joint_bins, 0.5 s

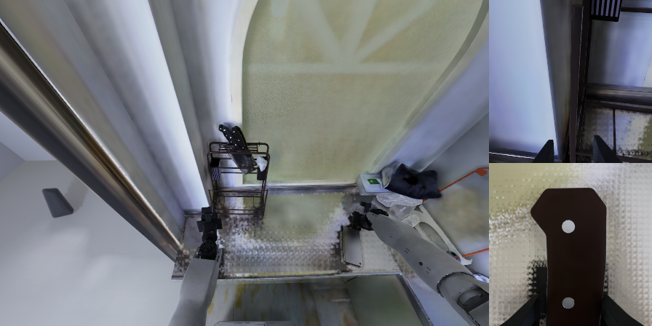R joints -19 -43 35 52 -72 -37 -14, 571 -555 25, 32 -12 -94, -33 -94 1, 37. L joints -14 5 -7 -94 8 4 -16, 564 223 187, 96 14 -26, 15 -99 0, 25. Torso joints -170. Base. Camera 158 60 938, 69 0 -72, 0 -100 0

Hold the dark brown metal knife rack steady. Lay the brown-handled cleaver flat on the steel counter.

125 132 130 122 130 129 130 0 128 128 128 128 128 128 128 70 128 128 128 128
